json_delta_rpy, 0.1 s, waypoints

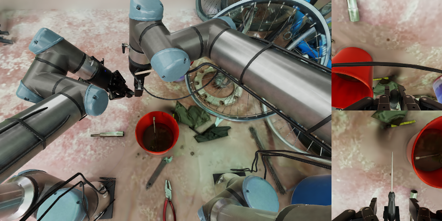R 406 91 262, 0 21 -98, -100 -1 0, 56. L 407 133 229, 0 -56 -83, 100 0 0, 18. Camera 63 11 743, 44 -6 -89, -6 -100 3

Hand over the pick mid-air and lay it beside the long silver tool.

{"right": {"position": {"x": 0.9, "y": -2.0, "z": 5.0}, "rotation": {"roll": 0.1, "pitch": 0.0, "yaw": -0.1}}, "left": {"position": {"x": 0.1, "y": -0.3, "z": 0.3}, "rotation": {"roll": -0.4, "pitch": 0.2, "yaw": -0.2}, "grip": 0.00}}
